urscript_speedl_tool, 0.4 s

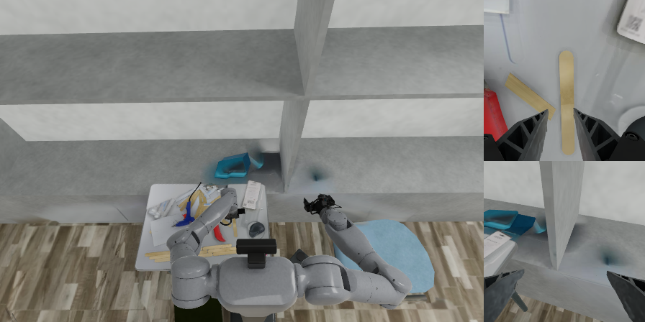R 326 1305 627, -19 55 81, 97 -1 24, 82. L -89 1459 571, -1 100 2, 99 0 10, 25. Camera 1510, -2 84 55, 100 3 0

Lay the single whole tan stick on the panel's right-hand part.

speedl(in_tool([0.000, 0.000, 0.000, 0.00, 0.00, 0.00]), a=5) # right
rq_move(1) # right
speedl(in_tool([0.000, 0.005, 0.002, -0.01, -0.01, 0.00]), a=5) # left
rq_move(178) # left
